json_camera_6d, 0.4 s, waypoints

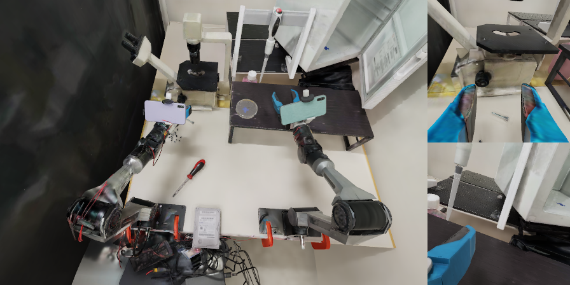R 293 -201 871, -5 -82 57, 96 -19 -20, 59. L -145 -153 912, 21 -61 77, 98 15 -15, 65. Camera 899, 2 -46 -89
{"right": {"position": [0.293, -0.201, 0.871], "rotation": [-0.275, -0.538, -0.797, 0.960, -0.193, -0.202], "gripper": 0.059}, "left": {"position": [-0.145, -0.153, 0.912], "rotation": [0.020, -0.781, -0.624, 0.977, 0.148, -0.153], "gripper": 0.065}}

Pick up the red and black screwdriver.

{"right": {"position": [0.210, -0.196, 0.838], "rotation": [-0.574, -0.453, -0.682, 0.789, -0.528, -0.313], "gripper": 0.058}, "left": {"position": [-0.068, -0.017, 0.886], "rotation": [0.017, -0.960, -0.281, 0.947, 0.106, -0.304], "gripper": 0.064}}
